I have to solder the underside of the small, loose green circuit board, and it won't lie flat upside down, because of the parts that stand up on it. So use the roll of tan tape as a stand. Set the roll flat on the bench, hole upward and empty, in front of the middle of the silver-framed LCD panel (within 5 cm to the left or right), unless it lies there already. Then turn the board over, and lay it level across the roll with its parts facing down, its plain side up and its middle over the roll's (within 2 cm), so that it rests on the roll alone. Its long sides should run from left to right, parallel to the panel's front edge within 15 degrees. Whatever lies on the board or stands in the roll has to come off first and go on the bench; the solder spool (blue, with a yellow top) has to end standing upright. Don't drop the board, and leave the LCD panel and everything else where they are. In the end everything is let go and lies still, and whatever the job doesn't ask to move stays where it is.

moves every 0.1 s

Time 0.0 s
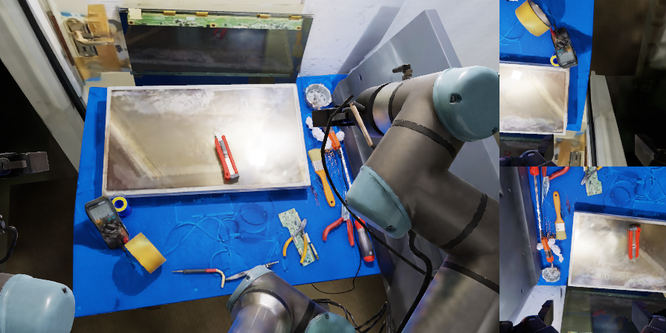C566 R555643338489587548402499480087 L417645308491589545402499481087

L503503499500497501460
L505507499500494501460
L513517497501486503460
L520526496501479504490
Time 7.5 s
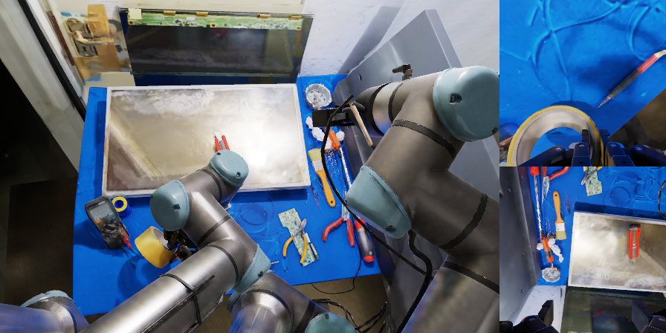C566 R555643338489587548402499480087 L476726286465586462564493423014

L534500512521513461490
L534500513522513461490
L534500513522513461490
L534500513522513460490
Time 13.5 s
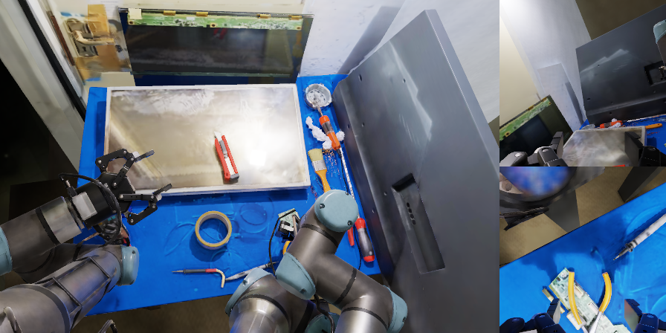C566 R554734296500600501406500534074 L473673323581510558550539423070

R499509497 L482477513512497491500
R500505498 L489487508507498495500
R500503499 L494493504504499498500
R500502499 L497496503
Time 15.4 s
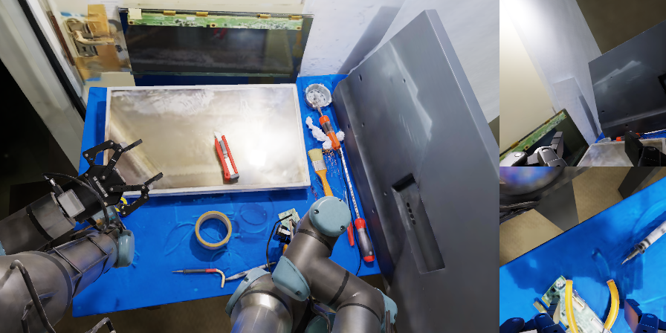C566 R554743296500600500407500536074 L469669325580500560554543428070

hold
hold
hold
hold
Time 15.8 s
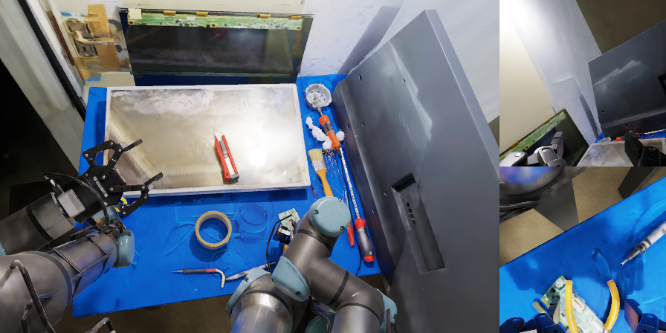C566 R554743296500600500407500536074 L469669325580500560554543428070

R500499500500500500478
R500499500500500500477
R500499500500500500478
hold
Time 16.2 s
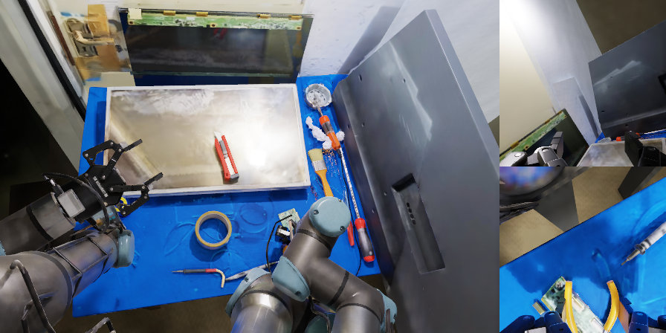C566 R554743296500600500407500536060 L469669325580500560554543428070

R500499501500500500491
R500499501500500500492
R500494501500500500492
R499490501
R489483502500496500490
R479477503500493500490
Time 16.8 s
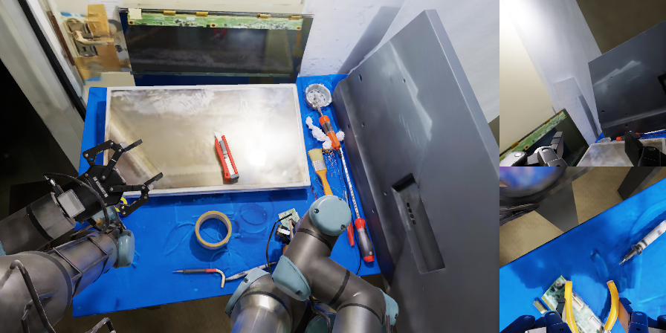C566 R553741296500600500406500535060 L469669325580500560554543428070

R460479504500486500490
R445483505500481500490
R441496505500479500490
R441508505500480500490
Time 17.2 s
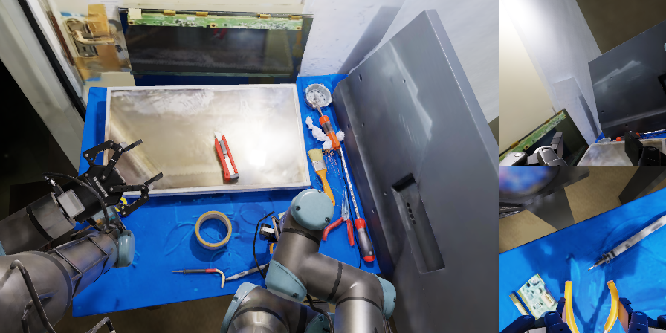C566 R542738297500600500402500522060 L469669325580500560554543428070

R456516504500485500490
R469522503500489500490
R482518502500494500490
R490515500500497500490
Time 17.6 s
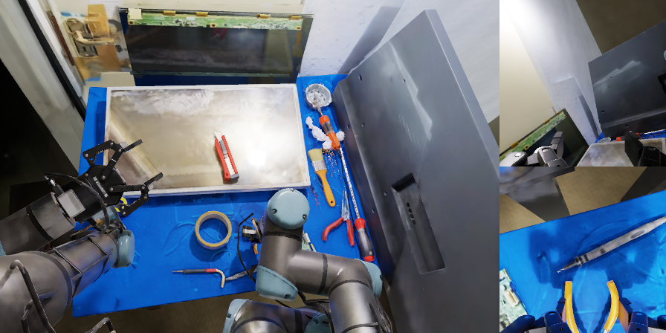C566 R533742298500600500401500512060 L469669325580500560554543428070

R495509499
R497506499
R499503499
R499502499
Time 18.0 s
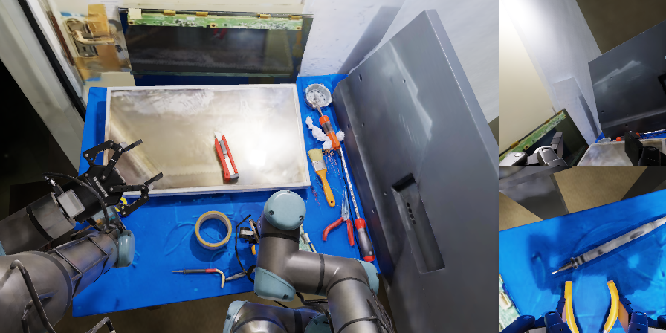C566 R533743298500600500401500511060 L469669325580500560554543428070

hold
hold
hold
R500501500500500500515
R500501500500500500515
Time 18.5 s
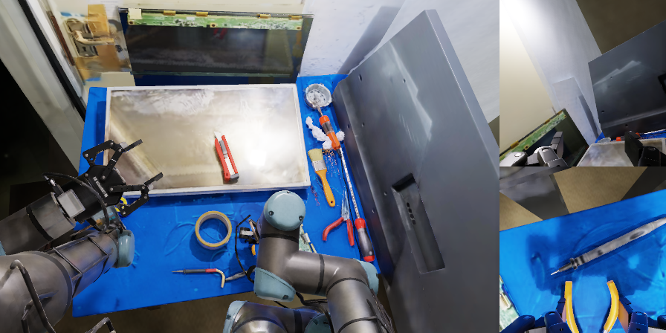C566 R533743298500600500401500511060 L469669325580500560554543428070

R500499500500500500515
R500498500500500500515
R501487500500499500507
R502477501
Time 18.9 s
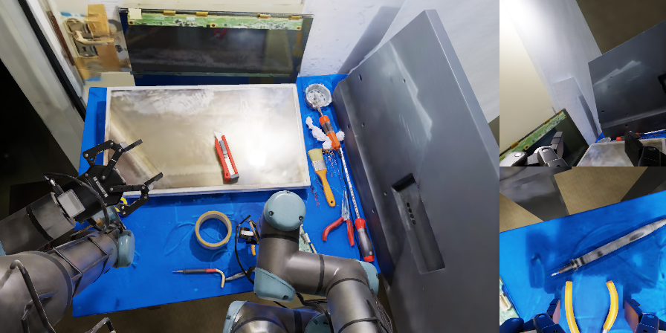C566 R532743298500600500401500511075 L469669325580500560554543428070

R511469505500493500482
R519464508500488500482
R535474513500478500482
R548484518500470500490
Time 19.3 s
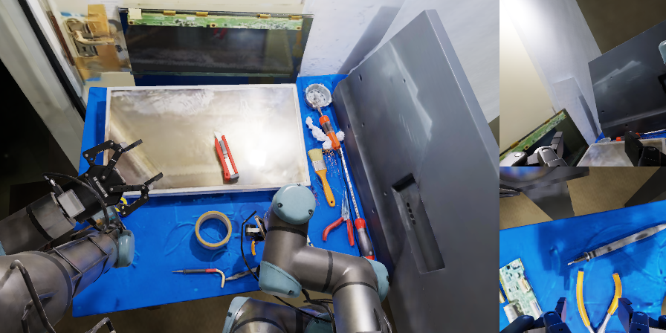C566 R537736299500600500400500502059 L469669325580500560554543428070

R555495520500465500495
R559503521500463500500
R550505518500469500500
R541506514500475500500
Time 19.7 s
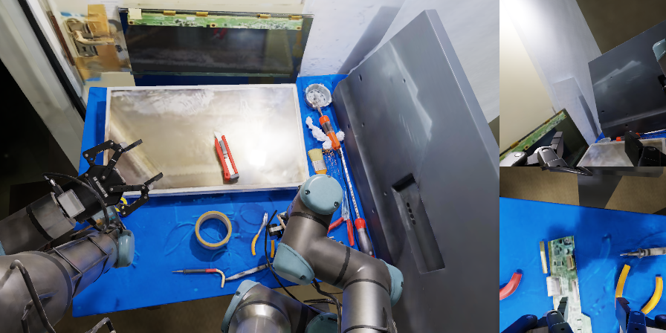C566 R549736304500600499404500473057 L469669325580500560554543428070

R527504510501484500500
R517502506501490500500
R509501504501495500500
R505500502
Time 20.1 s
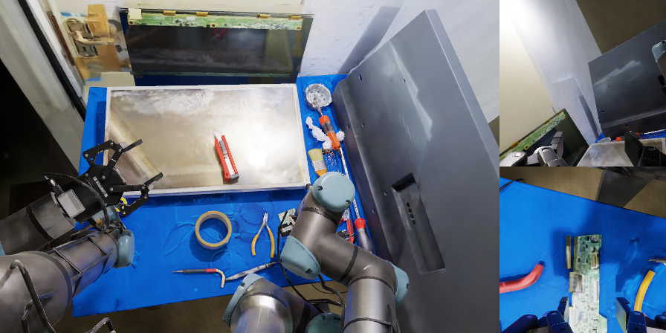C566 R555736306500600500407500463057 L469669325580500560554543428070

R502500501
hold
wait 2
R500504500
R500508500
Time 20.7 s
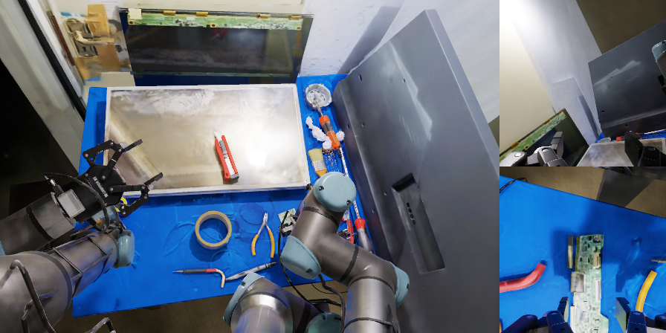C566 R555737306500600500407500463057 L469669325580500560554543428070

R500517500
R500524500
R500523500
R500520500
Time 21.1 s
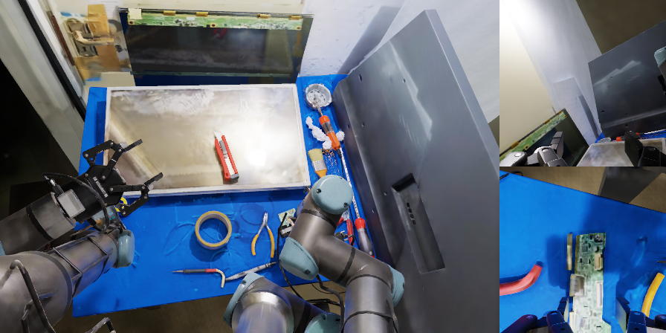C566 R555741306500600500407500463057 L469669325580500560554543428070

R500514499
R500510499
R500506499
R500504500
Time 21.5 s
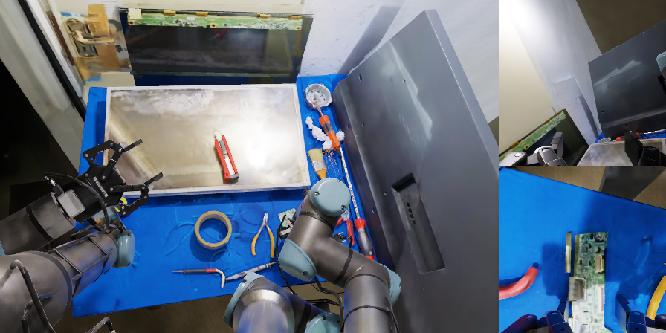C566 R555744306500600500407500463057 L469669325580500560554543428070

R500503500
hold
hold
hold
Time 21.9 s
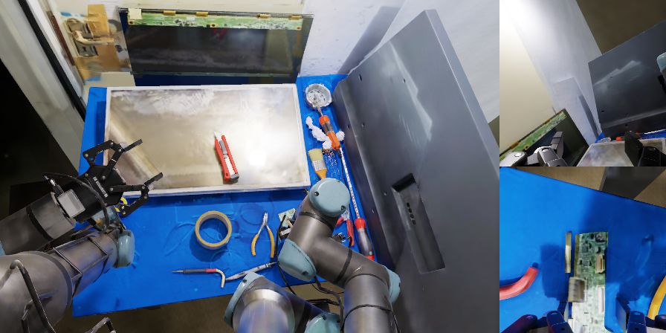C566 R555744306500600500407500463057 L469669325580500560554543428070

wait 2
R500498500
R500497500
R500497500
R500497500
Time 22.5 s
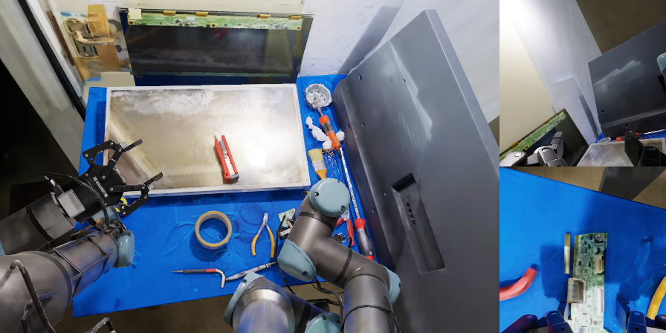C566 R555744306500600500407500463057 L469669325580500560554543428070

R500497501
R500497501
R500498501
R500498501
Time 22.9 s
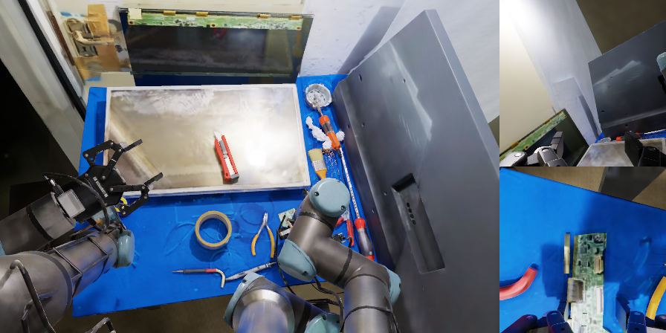C566 R555744306500600500407500463057 L469669325580500560554543428070

R501498501
R501499501
R501499501
R501499501
R501499501
R501499501
hold
hold
hold
R500499501
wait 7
R500500500499500500479
R500500500499500500479
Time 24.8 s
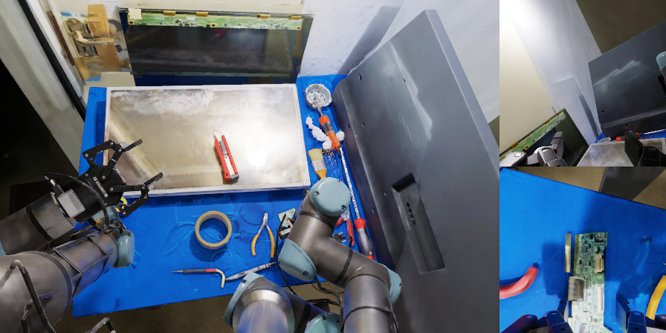C566 R555744306500600500407500463057 L469669325580500560554543428070

R500500500500500500479
hold
R500500500500500500490
R500500500500500500490
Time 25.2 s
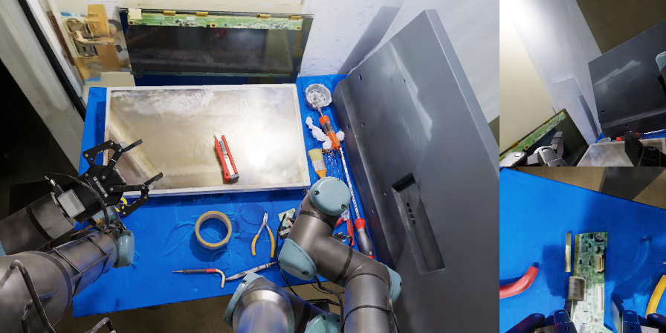C566 R555744306500600500407500463046 L469669325580500560554543428070

R500501500500500500506
R500501500500500500506
R500501500500500500506
R500501499500500500506
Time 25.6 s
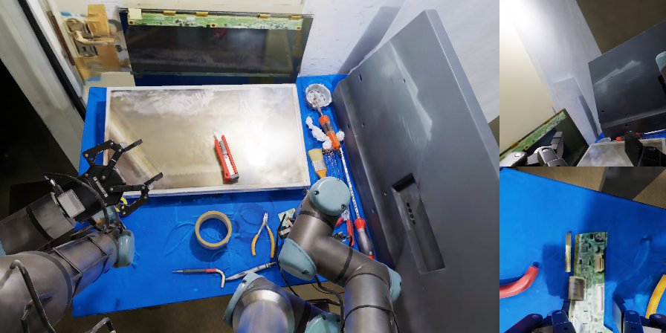C566 R555744306500600500407500463050 L469669325580500560554543428070

hold
hold
hold
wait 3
R500500500500500500484
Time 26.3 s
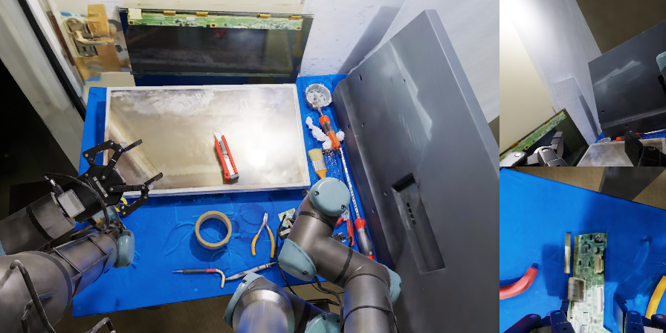C566 R555744306500600500407500463051 L469669325580500560554543428070

R500500501500500500484
R500500501500500500484
hold
R500500501500500500490
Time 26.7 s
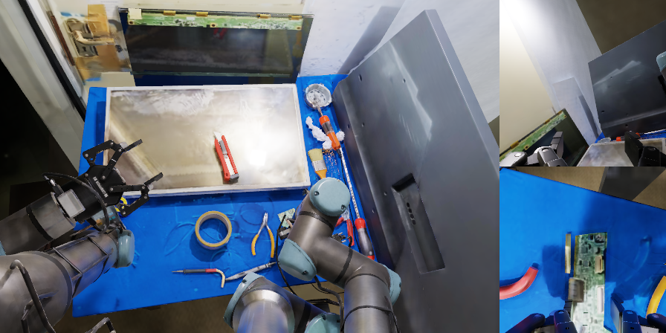C566 R555744306500600500407500463046 L469669325580500560554543428070

R500499500500500500490
R500494500500500500490
R500488500
R496474502497501501490
R491461503495502503490
R478447506488506507490
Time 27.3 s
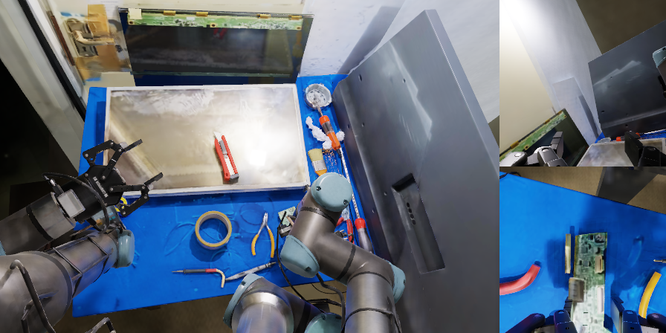C566 R554739306499600498407498463046 L469669325580500560554543428070

R466438508482509510490
R453432511475512514490
R444430512470514516490
R438429514466516518490
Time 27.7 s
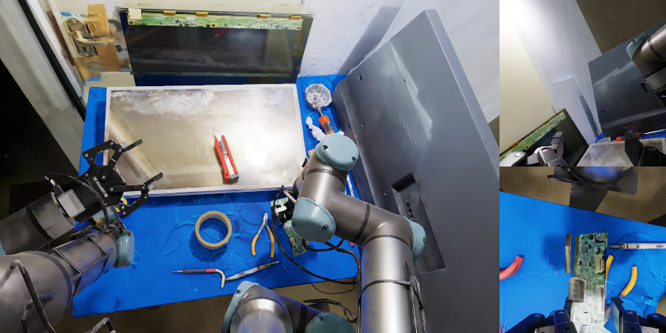C566 R546726308489598484405485472046 L469669325580500560554543428070

R434428514464516518490
R432428515463517519490
R432427516463517519490
R431427517463517519490
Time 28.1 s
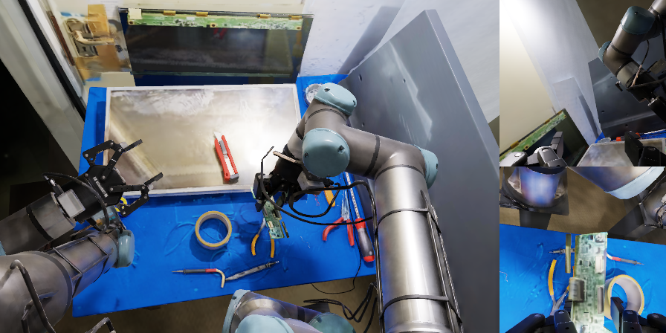C566 R528707312468584456408462495046 L469669325580500560554543428070

R432427517463517519490
R432427518463517519490
R432427518462517520490
R432427519462518520490
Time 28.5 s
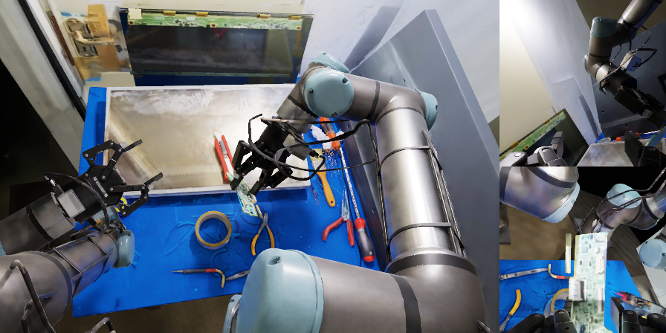C566 R511690316448560439416449522046 L469669325580500560554543428070

R432427520462518520490
R432427520463518519490
R432427521463518519490
R437432520465516518490
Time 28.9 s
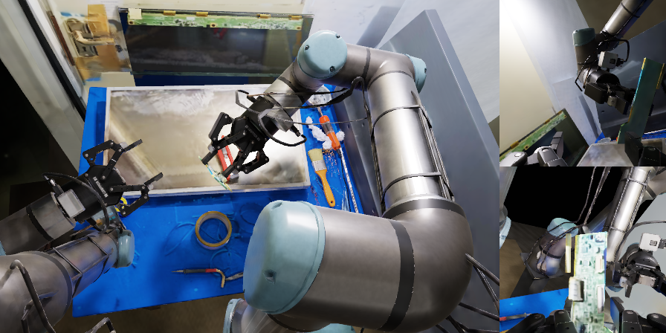C566 R495672321431529434431448550046 L469669325580500560554543428070

R441436519467515517490
R453449516474512514490
R464461513480510510490
R477475509487506507490
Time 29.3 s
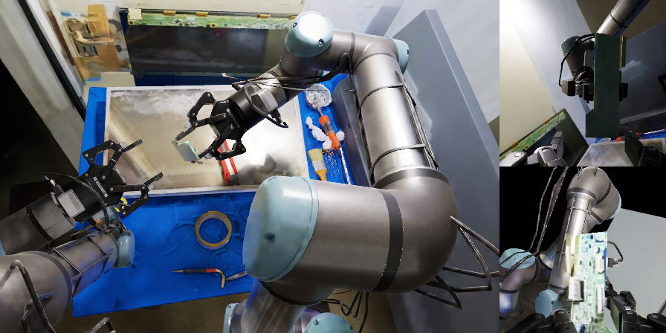C566 R483659324422505438443454568046 L469669325580500560554543428070

R486485506492504504490
R493492503496502502490
R496496502
R498498501
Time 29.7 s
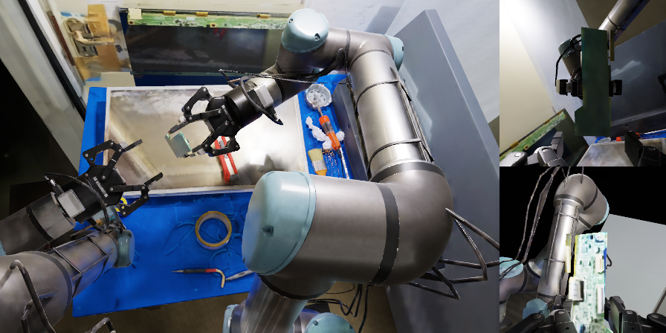C566 R480657325420500440446456572046 L469669325580500560554543428070

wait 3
L503500502
L506500504
L513500510
L520501515
